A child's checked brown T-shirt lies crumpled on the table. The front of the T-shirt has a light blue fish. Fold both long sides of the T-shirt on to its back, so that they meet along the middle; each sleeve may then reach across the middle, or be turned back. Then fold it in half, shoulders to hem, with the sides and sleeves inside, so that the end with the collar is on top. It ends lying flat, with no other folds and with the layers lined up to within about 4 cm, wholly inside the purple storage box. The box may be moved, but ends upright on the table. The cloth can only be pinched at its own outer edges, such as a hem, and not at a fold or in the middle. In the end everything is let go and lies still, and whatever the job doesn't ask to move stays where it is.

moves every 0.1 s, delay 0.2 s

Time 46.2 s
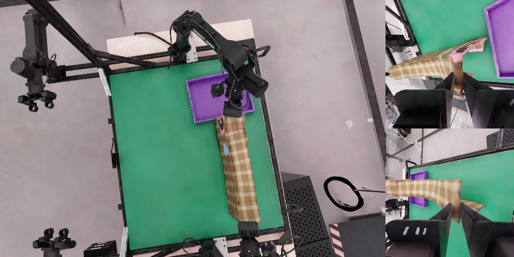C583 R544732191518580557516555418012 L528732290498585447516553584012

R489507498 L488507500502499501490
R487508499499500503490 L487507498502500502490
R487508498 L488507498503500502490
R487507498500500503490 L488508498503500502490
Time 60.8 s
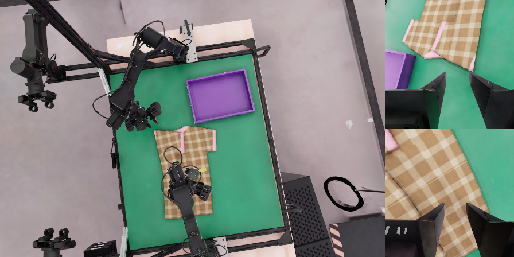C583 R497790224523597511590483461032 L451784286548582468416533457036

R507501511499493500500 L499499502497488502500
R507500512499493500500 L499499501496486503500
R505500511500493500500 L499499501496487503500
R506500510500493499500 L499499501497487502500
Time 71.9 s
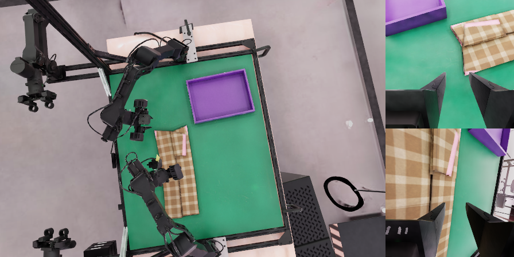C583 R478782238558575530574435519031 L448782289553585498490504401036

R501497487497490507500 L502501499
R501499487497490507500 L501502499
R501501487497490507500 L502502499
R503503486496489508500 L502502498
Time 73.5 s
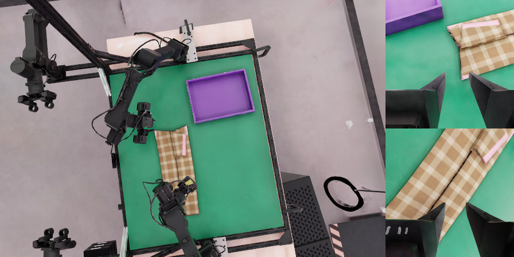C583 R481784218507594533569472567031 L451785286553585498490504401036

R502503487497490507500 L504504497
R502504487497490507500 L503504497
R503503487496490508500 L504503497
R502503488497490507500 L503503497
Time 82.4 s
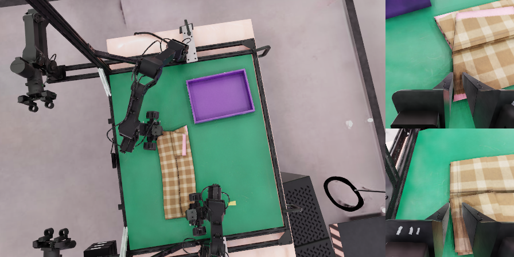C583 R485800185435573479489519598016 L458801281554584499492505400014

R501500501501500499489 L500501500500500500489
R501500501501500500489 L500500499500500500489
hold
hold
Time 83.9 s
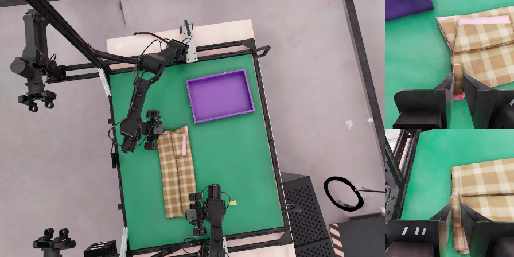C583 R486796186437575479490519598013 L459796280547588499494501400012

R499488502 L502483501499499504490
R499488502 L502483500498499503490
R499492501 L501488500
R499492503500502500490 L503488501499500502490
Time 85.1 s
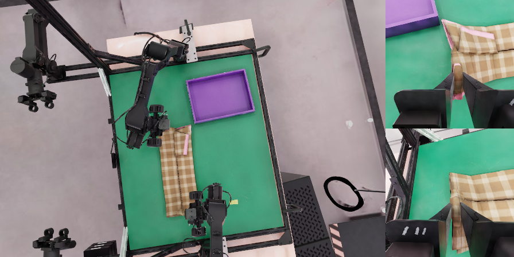C583 R486785190437576484495517598012 L464779283537593496495498400012

R499493505501503501490 L508489505499502501490
R499493506501503501490 L509488506499503501490
R499493506501503501490 L510488506499503500490
R498493506501503501490 L509489506500503500490
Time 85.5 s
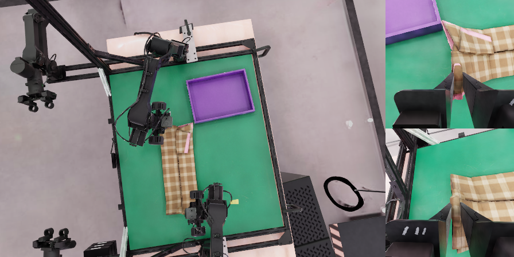C583 R486783191436576486498516599012 L466776285535593496493498400012

R498493506501503500490 L509489507500503500490
R499493506501503500490 L510488507500503500490
R499493506501503501490 L509489506
R499493506501503501490 L508489506500503500490
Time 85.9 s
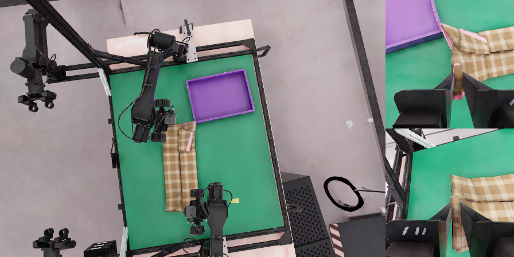C583 R485780194436576490502515599012 L470772286535594494489497401012

R499493506501503500490 L509489507499503500490
R499493506501503500490 L509489507499503500490
R499493506502503500490 L509489507500503500490
R499493506502503501490 L510489507500503499490
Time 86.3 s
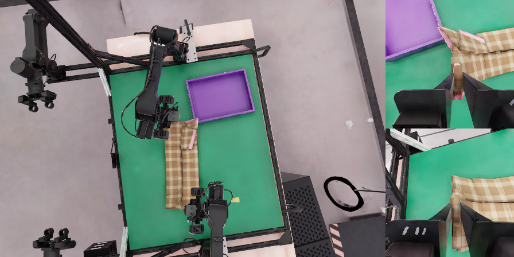C583 R485778196436576494506514599012 L474768289534594492485497401012

R499493506501503501490 L510489507500503500490
R499493506501503501490 L510489507500503500490
R499493506 L509489506499503500490
R499493506501502500490 L509489507500503500490
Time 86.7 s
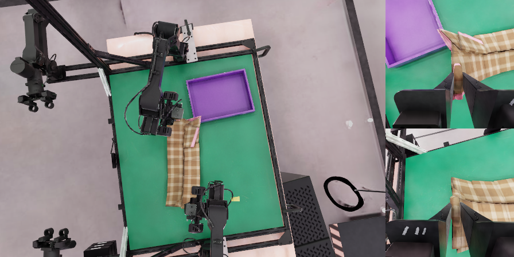C583 R485776199435576498510512599012 L477764292533594491481497402012

R499493506501503500490 L509489507500503500490
R498493506501503501490 L510489507500503500490
R498493506501503501490 L509489507499503499490
R499493507501503501490 L510490507499503499490
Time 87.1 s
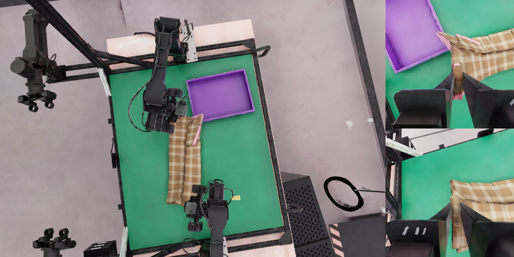C583 R485774201436577501514510599012 L481760294533594490477498403012

R499493507501503500490 L510489507500503500490
R499493506501503500490 L510489507500503500490
R499493505501503501490 L509489506499503500490
R499495506501503501490 L510491507500503500490
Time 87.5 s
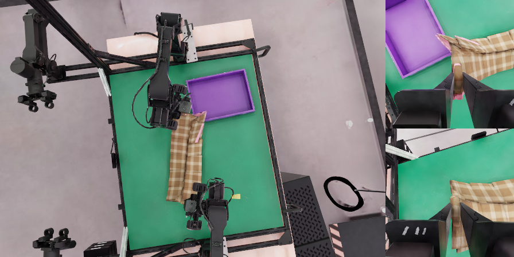C583 R485771204436577505518509598012 L485756297532594489473498404012

R499495509501503500490 L512492508501504499490
R499495509501503500490 L512493508501504499490
R499495509500504501490 L512492508501504499490
R500496509500504501490 L512492508501504499490
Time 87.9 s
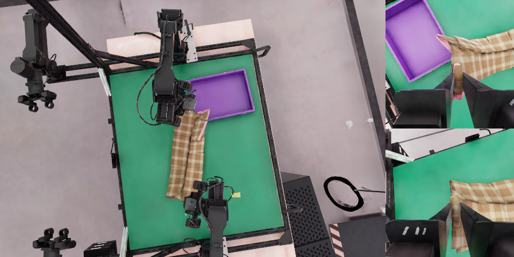C583 R485770207437577509522507597012 L489753299532594488468498405012

R500496509500504501490 L511493508501504499490
R499496509501503500490 L511492507500504499490
R499496508501503500490 L510493507500503500490
R499497508500503500490 L511494507501504499490
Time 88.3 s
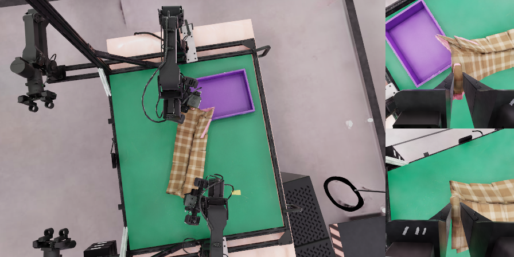C583 R485768211437577513527507596012 L494751301532594487463500407012

R499498509500503501490 L512496508502505499490
R500498510500504501490 L512496508502505498490
R499497511500504501490 L513496508502504499490
R499498511500504501490 L512496508502504499490
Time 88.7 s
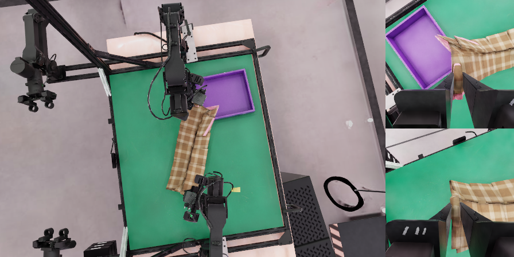C583 R485768215438577516531506595012 L498749304532594488457502410012

R499498510500504500490 L513495508501505498490
R500498510500504500490 L513494508501505498490
R500498510500504500490 L513495508501504499490
R499498510500503501490 L512495507501504499490
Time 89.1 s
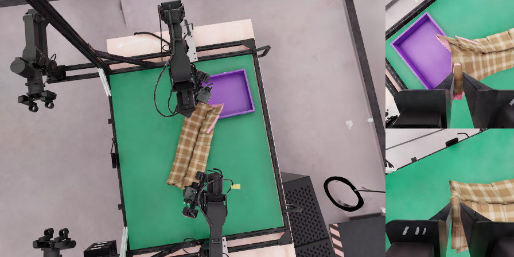C583 R485767219439577520537506593012 L503748307532594488452505413012

R499498510500504501490 L512496507502505499490
R499498511500504501490 L513496508502505498490
R499498510499504500490 L513495508501504498490
R500497510500503500490 L512495508501504499490
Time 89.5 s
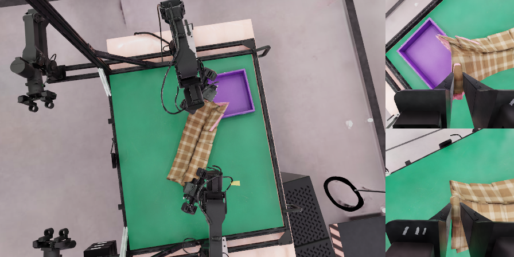C583 R486767224440577523543506590012 L509747309532594488446508416012

R500498510500504500490 L513496507502505499490
R499499511500504501490 L513495508502505499490
R500499510499504501490 L512495508501504498490
R499498510499503501490 L512495507501504498490
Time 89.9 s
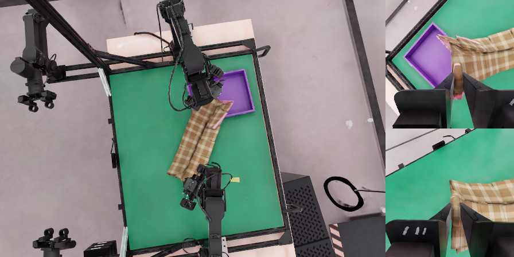C583 R486767227442577526547506588012 L513746312532594488442510419012

R500498510500504500490 L512495507501505498490
R499498510500504500490 L512494507501505499490
R499498510500504501490 L513495508501505499490
R500498511500504501490 L513495507502505498490
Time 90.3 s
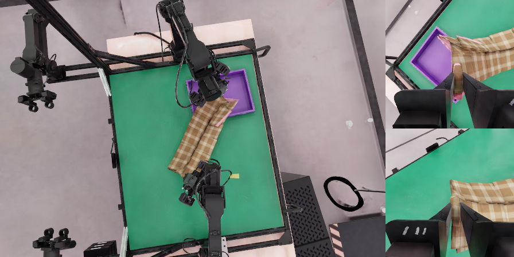C583 R486767232443577529551506586012 L518745314533594488437512423012

R500498511500504500490 L513495508502505498490
R500498511500504500490 L512496508502504498490
R499498510500503501490 L512496508501504499490
R499498511500503501490 L512495506501505499490
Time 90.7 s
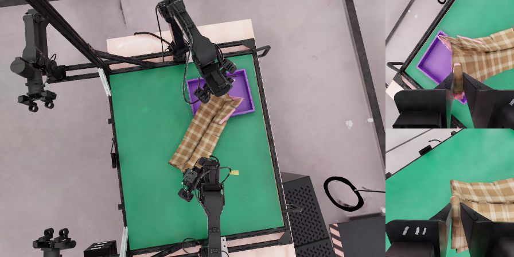C583 R486766237445577533557505582012 L524743317533594488432515428012

R500498512500504500490 L513495507501505498490
R501499513500505500490 L513497506501505498490
R501500514500505500490 L513497507501505498490
R501499514500504500490 L513496507501505498490
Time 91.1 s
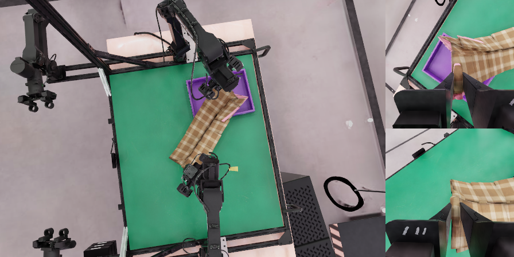C583 R487766242448577536562505579012 L529742320534593487428517433012

R500499513500504500490 L513496507501505498490
R501499513501504500490 L513496507501505499490
R500499510501503500490 L510497505501504499490
R501499511500503500490 L509497504500504499490
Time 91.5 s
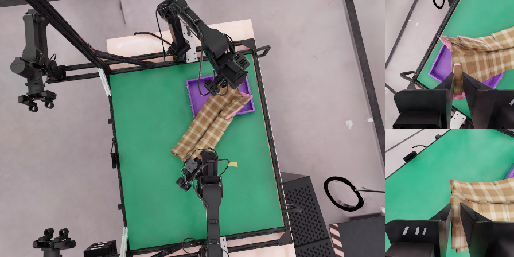C583 R487766247450577540566504575012 L534742322534593486423519439012

R501500512500504499490 L510498505500504499490
R501500514501504499490 L512498505500504498490
R501500515501504500490 L512497505500505498490
R501500515500504500490 L512498506501505499490
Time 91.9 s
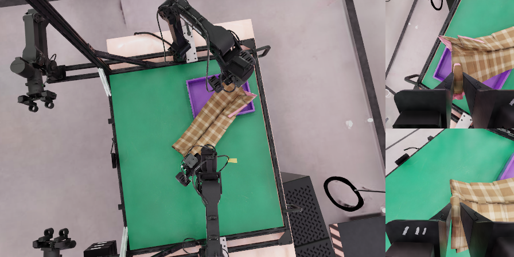C583 R488766252453578542570503572012 L538741324534593485420520443012

R501500515500504500490 L512497506501505499490
R501499514501504500490 L512498505501505498490
R502500514501504499490 L511498505500505498490
R502500515500504499490 L512498505500505498490
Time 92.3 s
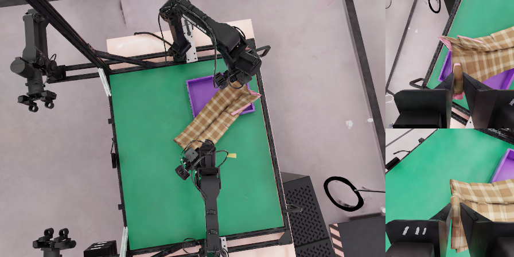C583 R489767258457578546574501567012 L544741326534593483417521449012

R501500515500504500490 L512497505500505499490
R501501514500504500490 L512497505501505499490
R502500514501504499490 L512498505500504499490
R502500514501504499490 L511498505500505498490
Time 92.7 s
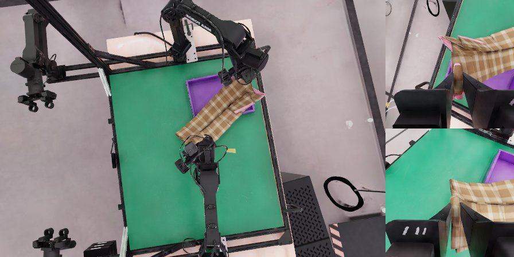C583 R490767264461578549578500562012 L549741327533592481414522455012

R501501514501504499490 L511498505500505498490
R501501514500504500490 L512497505501505498490
R501500515500504500490 L512498505501505499490
R501499509 L507498503
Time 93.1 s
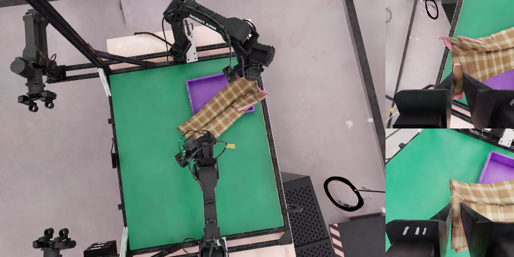C583 R491767270465578552581497558012 L553741329534592479411523460012

R501500508500503500490 L507498503500503499490
R500499512501503500490 L509498504500503499490
R502500515501504499490 L512498505501504499490
R502501514501504499490 L511498505501505498490
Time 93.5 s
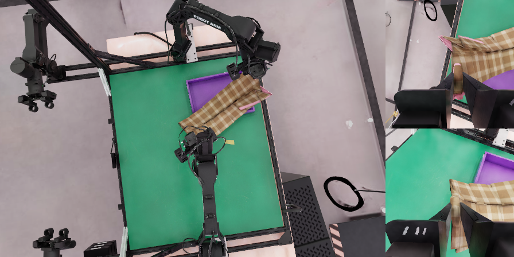C583 R492768275469578554584496553012 L557741330533592477409524465012

R501501514501504499490 L511497505500505498490
R502500514500504500490 L511497505500505498490
R502500515500504500490 L512498505501504499490
R501500514501504500490 L512497505501504499490
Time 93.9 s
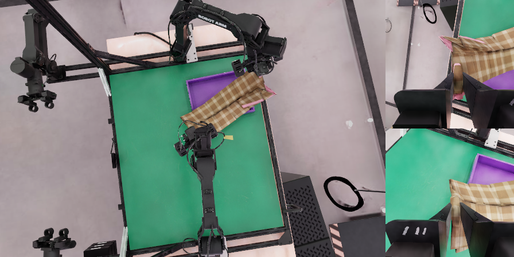C583 R493768281474578557587494548012 L562741332533591476408525471012

R502501514501504499490 L511498505500504499490
R502502514501504499490 L510497504500503499490
R503502514502504499490 L509498504500503499490
R503502514502504499490 L509498504
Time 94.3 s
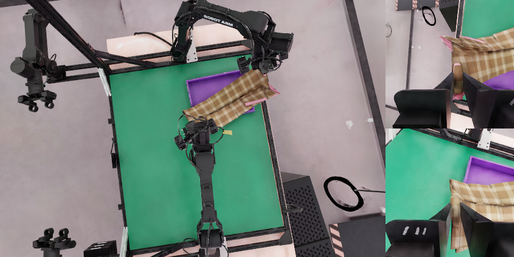C583 R494769287478577560590492543012 L567741334532591474406526477012

R502502514502504500490 L509498504500503499490
R502502514501504500490 L510498504500503499490
R503502514501503499490 L509499504500503499490
R502501513502503499490 L508499503
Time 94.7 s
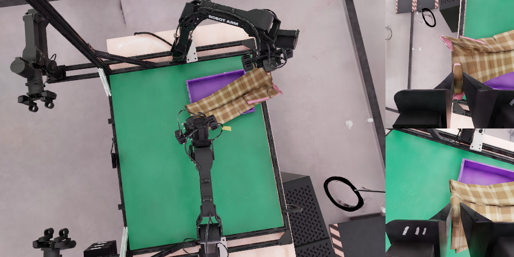C583 R496770293483576563592490537012 L570741335531591473406526480012

R503503512502503500490 L508498503501502499490
R503503513502504500490 L508498503
R503503514502504499490 L508499503500502500490
R503502514503503499490 L508499503
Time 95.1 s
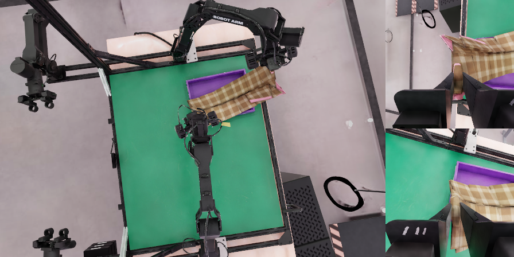C583 R497771298487574565594488533012 L574741336531591473405527483012

R503503514503503499490 L507499503
R502503514502503499490 L507498503500501499490
R503503514502504499490 L508499503
R502502511502503500490 L507499503500502499490
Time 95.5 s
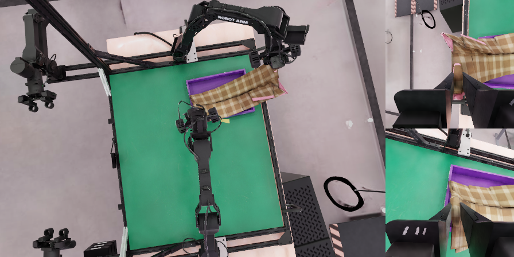C583 R499773304493572569595484527012 L577741337530591472405527484012

R502505510502503500490 L504499502
R503507511502503499490 L502500502500502500490
R503508512502503499490 L502501501
R503509511501502500490 L502501501501502499490
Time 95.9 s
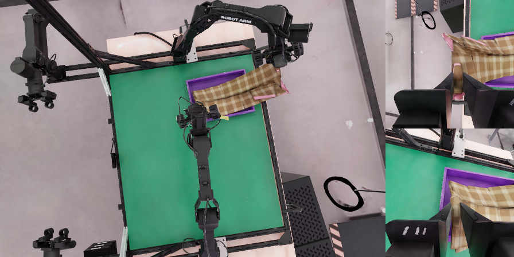C583 R500775308497570571596482522012 L579742338530591471405527486012

R502508511502502500490 L502502502
R502506510502502500490 L501501502501502500490
R502510505 L496503500
R501512502 L490505498500502500490
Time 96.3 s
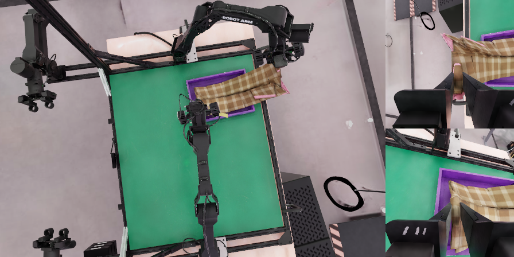C583 R502778312500569573596481518012 L580743339529591471404527488012

R500515501499500501490 L488506498501502499490
R500515501 L488505498501502499490
R501512501 L490505498501502499490
R500509501 L492503499
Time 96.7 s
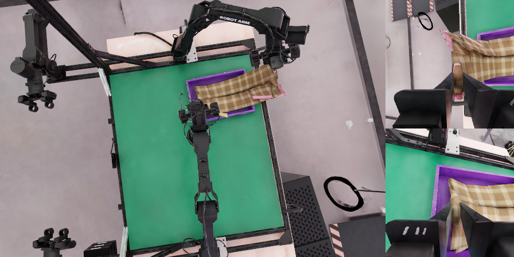C583 R503784313501569573597481517012 L576746338528591471404527491012

R500508500 L493502499
R499508499499500500490 L492502499501501500490
R500509499 L492502499
R499507500 L493503499500501500490
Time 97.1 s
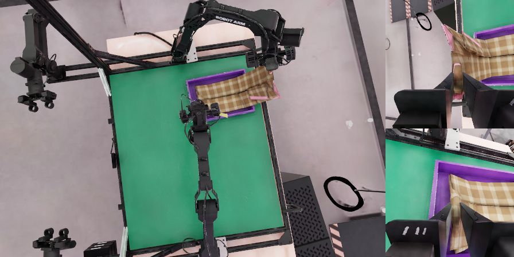C583 R503787313501569573597481517012 L573748337528592471404527493012

R499507500499499501490 L493502499500501499490
R499507500 L494501499
R499506500 L495501499501501500490
R500504500 L495501500
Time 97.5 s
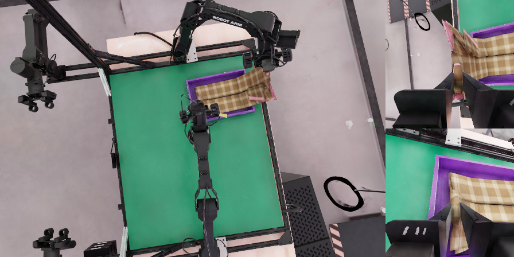C583 R503790313501570572597481517012 L571749337528592471404527494012

R500505499 L495501499
R499505499 L495501500
R499506500 L496500499500501499490
R499505500 L495501500
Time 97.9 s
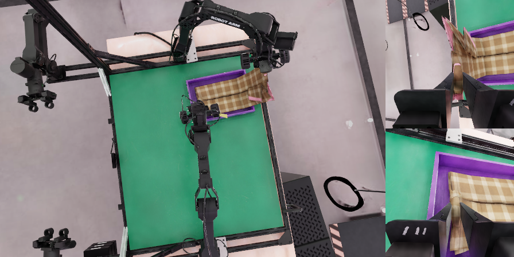C583 R503792313501570572597481517012 L569750337527592472404527495012

R500505500 L495501499
R500505500499500501490 L495501499500501499490
R500505500 L495501499
R498505499 L495501500501501500490
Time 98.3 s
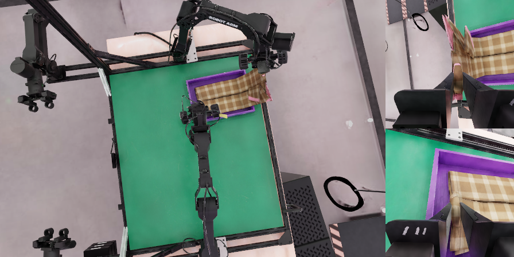C583 R503794313501570572597482517012 L567751336527592471404527496012

R499503500 L496500500
R500502499 L498500500
R500501499 L499499500
L499498500
